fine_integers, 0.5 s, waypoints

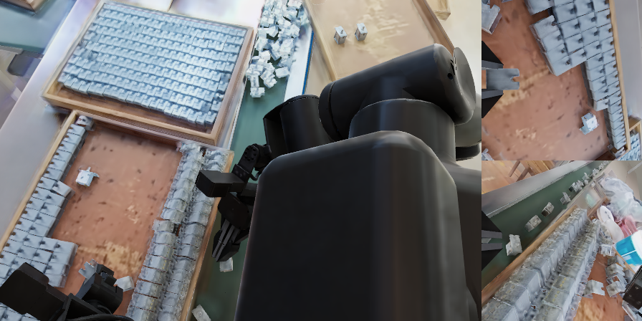R 186 -77 129, 24 79 -56, 74 -52 -42, 6. L 394 23 169, 42 -43 -80, -45 -86 23, 21. Camera 124 32 830, 9 -41 -91, -98 -22 0
18626,-7685,12933,-21105,-8205,-7497,551,39421,2312,16950,26293,-5467,7467,2064

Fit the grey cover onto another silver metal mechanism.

18843,-8661,15933,-20406,-7794,-6960,0,38206,2247,16950,24958,-6787,7581,0
